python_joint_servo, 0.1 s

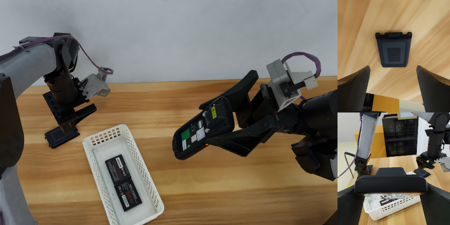R joints 33 70 29 64 -53 23, 190 -37 290, 3 97 23, 100 -2 -8, 75. L joints -7 114 86 -62 0 53, 352 315 59, -1 0 -100, -87 -50 0, 70. Camera -64 74 723, 54 -7 -84, -7 -100 3
right.servo_j([0.570, 1.222, 0.502, 1.113, -0.933, 0.404])
right.gripper.move(0.075)
left.servo_j([-0.121, 1.996, 1.504, -1.083, 0.003, 0.931])
left.gripper.move(0.070)

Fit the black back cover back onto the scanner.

right.gripper.move(0.034)
left.servo_j([-0.118, 2.023, 1.468, -1.033, 0.003, 0.929])
